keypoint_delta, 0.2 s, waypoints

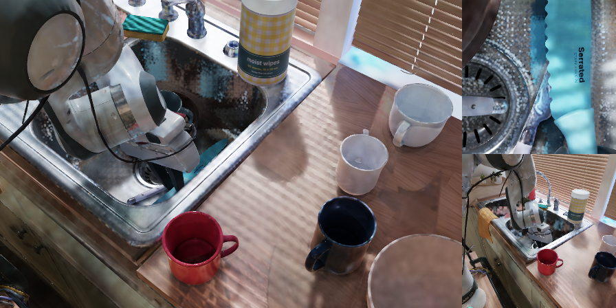R -119 858 595, 27 94 -20, 78 -34 -53, 25. Camera 716, 0 78 63, 100 0 0

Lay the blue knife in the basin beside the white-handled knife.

R496510498521492489482509516
